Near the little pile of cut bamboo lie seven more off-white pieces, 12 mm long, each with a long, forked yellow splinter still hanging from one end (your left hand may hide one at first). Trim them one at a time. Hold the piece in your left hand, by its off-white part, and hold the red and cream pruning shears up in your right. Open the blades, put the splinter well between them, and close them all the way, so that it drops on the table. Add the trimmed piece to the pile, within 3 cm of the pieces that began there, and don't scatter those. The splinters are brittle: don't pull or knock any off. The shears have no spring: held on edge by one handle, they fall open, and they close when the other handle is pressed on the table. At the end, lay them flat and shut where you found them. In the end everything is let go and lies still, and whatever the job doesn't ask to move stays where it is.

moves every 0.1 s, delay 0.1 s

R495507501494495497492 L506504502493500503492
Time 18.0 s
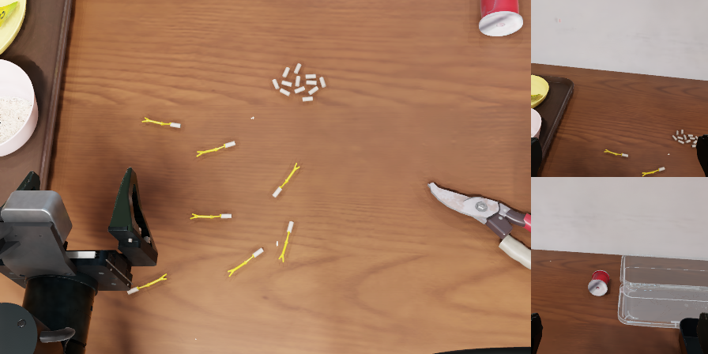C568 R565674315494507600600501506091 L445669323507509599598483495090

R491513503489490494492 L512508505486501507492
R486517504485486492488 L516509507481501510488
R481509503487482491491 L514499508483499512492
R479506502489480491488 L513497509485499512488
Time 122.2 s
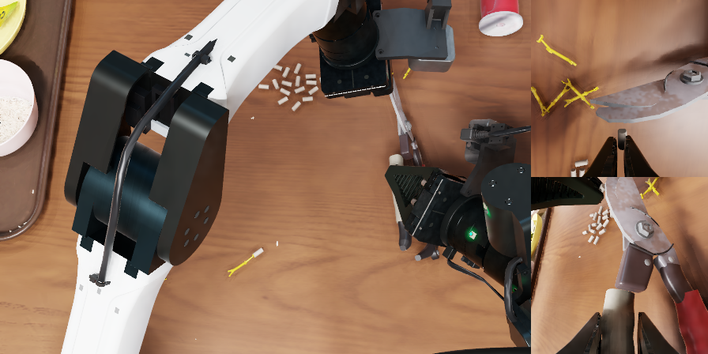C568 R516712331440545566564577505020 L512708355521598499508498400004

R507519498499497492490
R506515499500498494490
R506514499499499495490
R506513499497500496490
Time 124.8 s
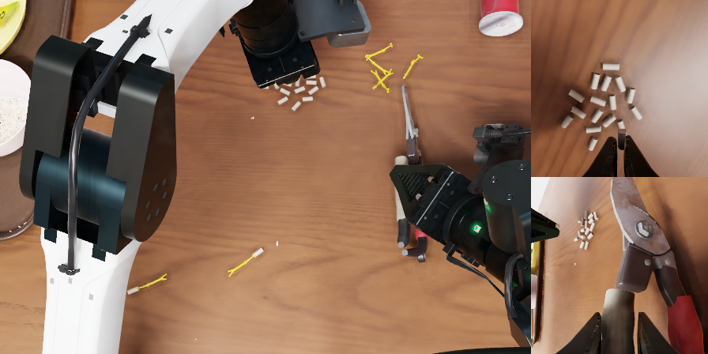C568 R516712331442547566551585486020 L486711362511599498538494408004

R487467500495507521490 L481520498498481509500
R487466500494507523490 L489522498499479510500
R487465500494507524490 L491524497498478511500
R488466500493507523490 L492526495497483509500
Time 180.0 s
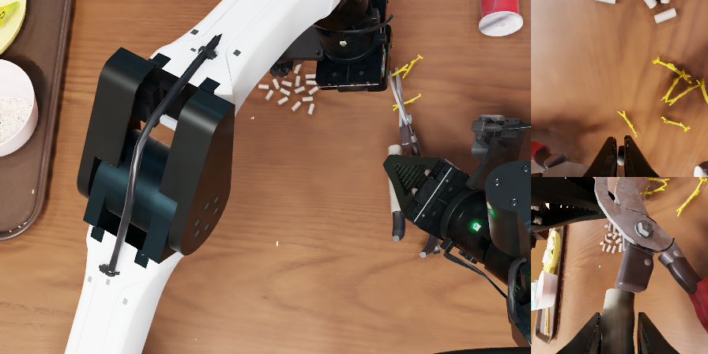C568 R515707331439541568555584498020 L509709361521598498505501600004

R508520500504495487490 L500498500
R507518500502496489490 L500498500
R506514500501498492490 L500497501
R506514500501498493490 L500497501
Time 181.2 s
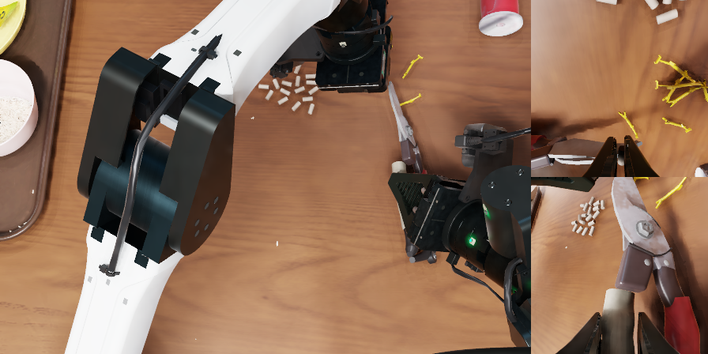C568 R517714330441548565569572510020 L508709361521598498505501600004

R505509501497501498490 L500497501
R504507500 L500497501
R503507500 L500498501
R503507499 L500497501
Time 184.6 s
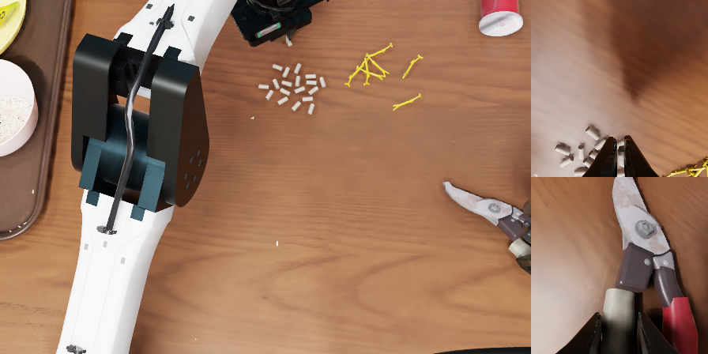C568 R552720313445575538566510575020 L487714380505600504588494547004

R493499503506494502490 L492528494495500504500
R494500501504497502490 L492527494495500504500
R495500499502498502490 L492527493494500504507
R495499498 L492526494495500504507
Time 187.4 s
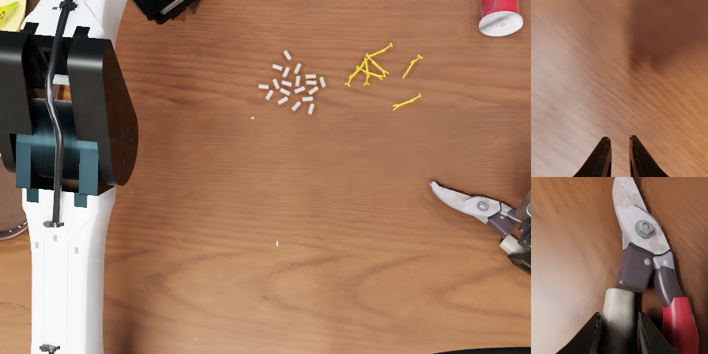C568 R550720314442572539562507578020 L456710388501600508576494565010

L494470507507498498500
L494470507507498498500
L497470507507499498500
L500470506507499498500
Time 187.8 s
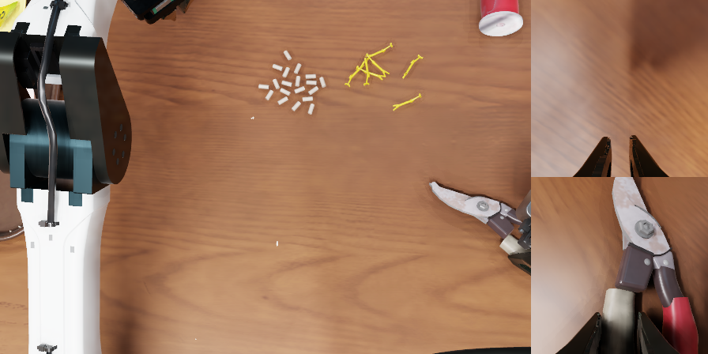C568 R550720314442572539562507578020 L454710388501600508575494566010

L502470506507500498500
L503470506507500498500
L503470506507500498500
L503470506507500498500
L503473506506500498500
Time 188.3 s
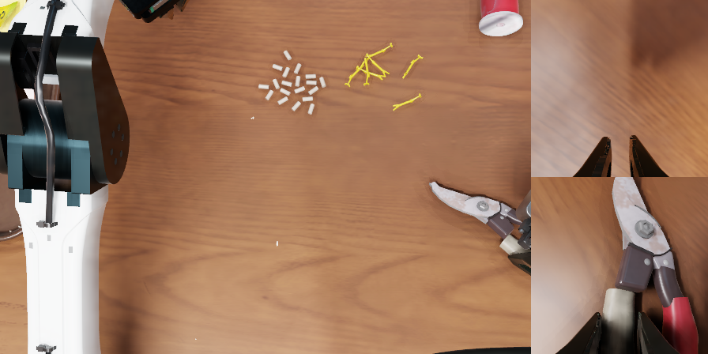C568 R550720314442572539562507578020 L454707389501599510575492566010

L502480504505500498500
L502491503
L501497502
L501502501
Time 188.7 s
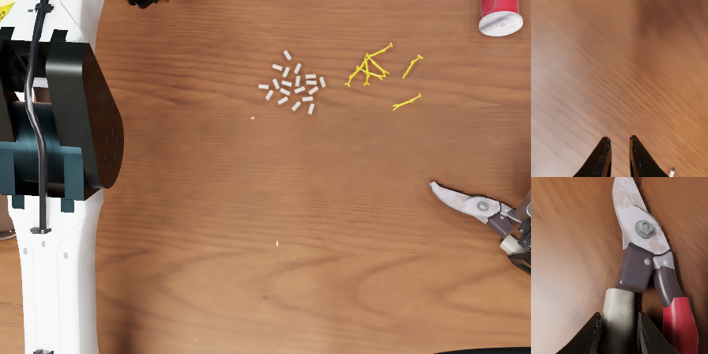C568 R550720314442572539562507578020 L454701390502599515574489566010

L501502501
L500502501
L500502501
L500502501
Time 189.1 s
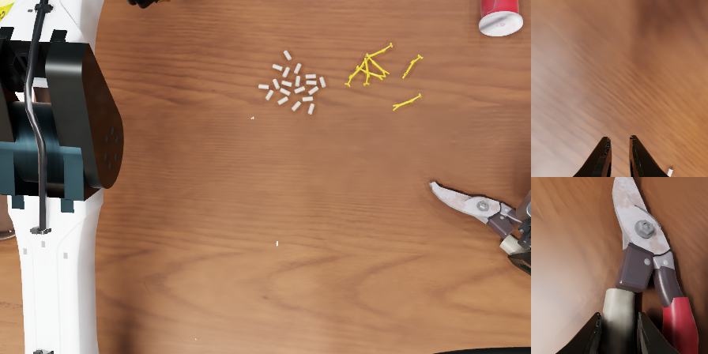C568 R550720314442572539562507578020 L454701390502599515574488566010

L500502500
L500502500
L500502499
L500503499
L500503499
L500502499
L500502499
L500502499
L500502499
L500502499
R500500499500500500514 L500502499
L500502499
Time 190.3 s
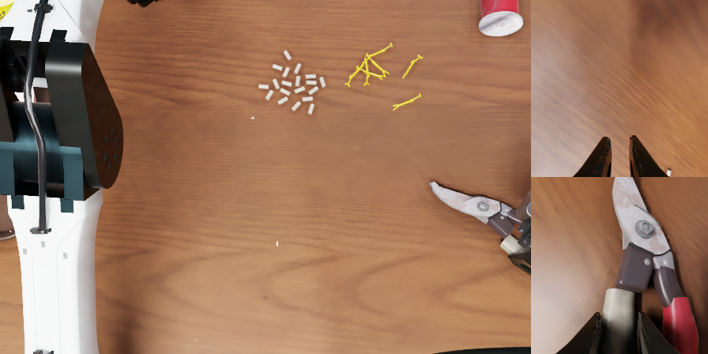C568 R550720314442572539562507578021 L454701390502599515574488566010

L500502499
R499502498499500500491 L500502499
R499502498499500500490 L500502499
R499502497499500500495 L500502499
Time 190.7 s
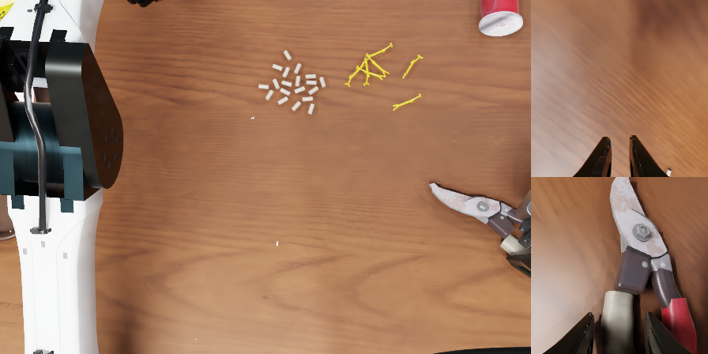C568 R550719315443572540562506578024 L454701390502599515574488566010

R500499497 L500502499
R501495497 L500502499
R503489497 L500502499
R505483499 L500502499
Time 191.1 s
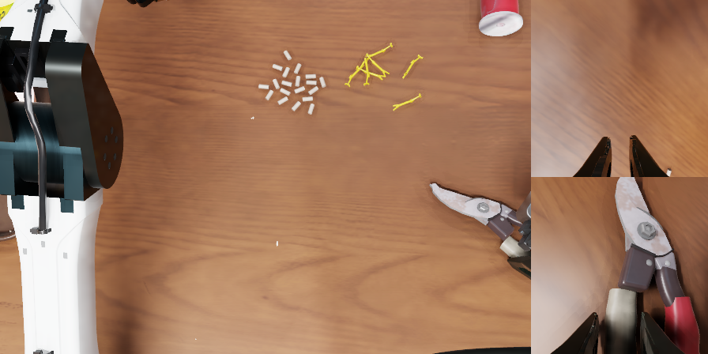C568 R550719312442573537562509578023 L454701390502599515574488566010

R508474501503499500500 L500502499
R511467505505500500500
R513462509508499499500
R514460509508499499500
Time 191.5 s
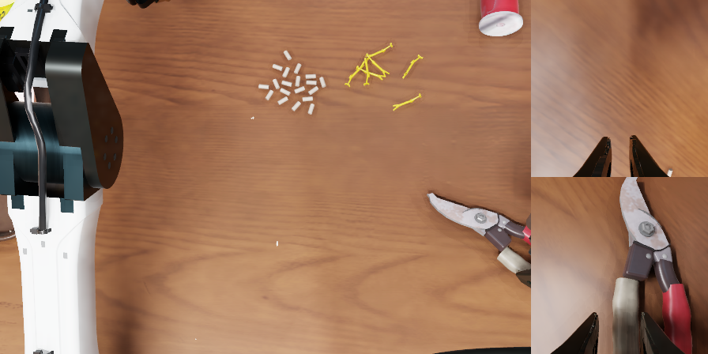C568 R552712308442574535563513577023 L454702390502599515574488566010

R514460508508498499500
R514460508508498499500
R511471510508498499500
R507481511508498499500
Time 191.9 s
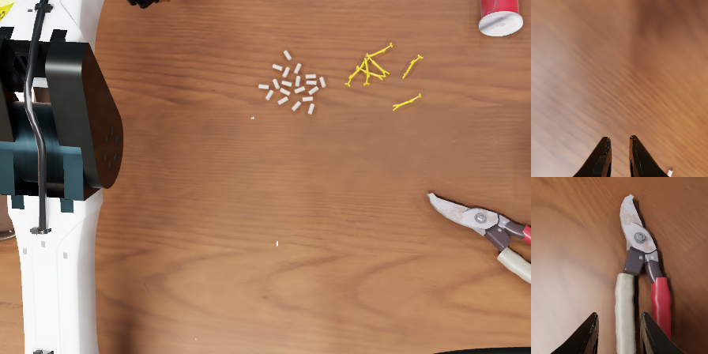C568 R555702307442573536562511577023 L454702390502599515574488566010

R504489509506498499500
R504491508505499499500
R504491508504500499500
R504491507503500500500
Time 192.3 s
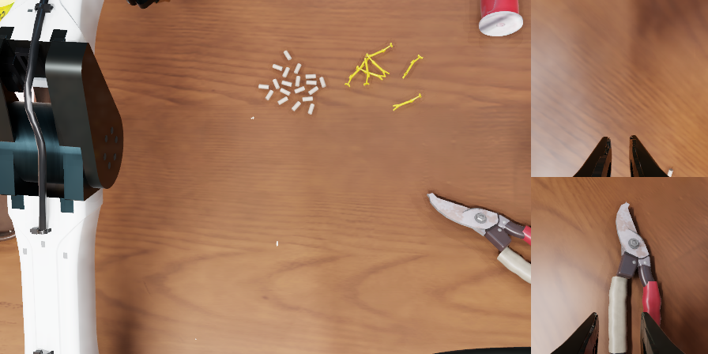C568 R555701308442572537561509578023 L454702390502599515574488566010

R503493507
R502496504
hold
hold
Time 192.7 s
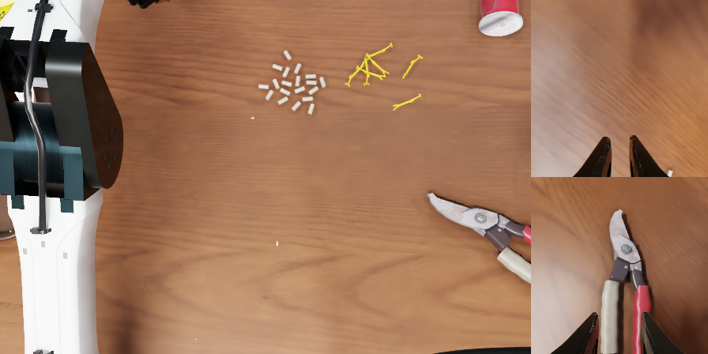C568 R556699309442572539561507579023 L454702390502599515574488566010

hold
hold
hold
hold
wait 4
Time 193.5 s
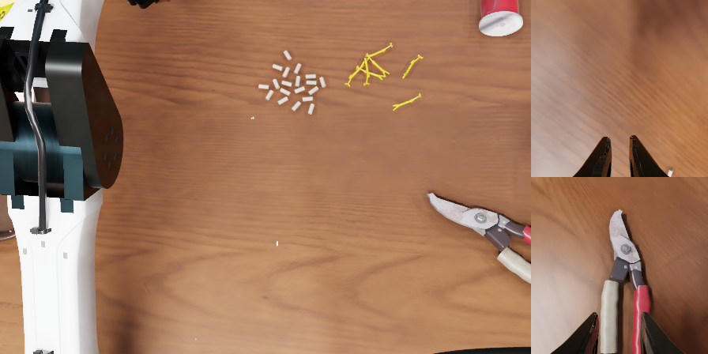C568 R556699309442572539561507579023 L454702390502599515574488566010

hold
hold
hold
hold
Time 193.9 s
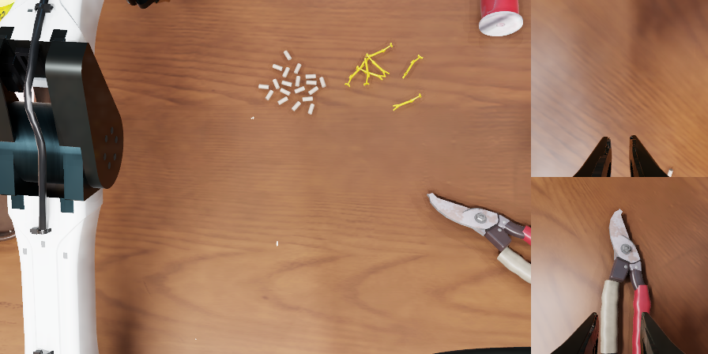C568 R556699309442572539561507579023 L454702390502599515574488566010

hold
hold
hold
hold
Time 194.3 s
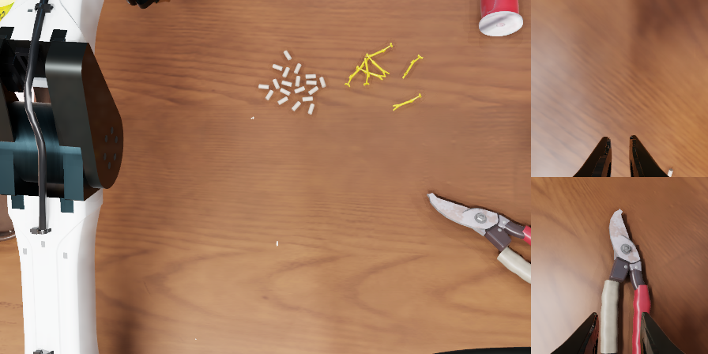C568 R556699309442572539561507579023 L454702390502599515574488566010

done
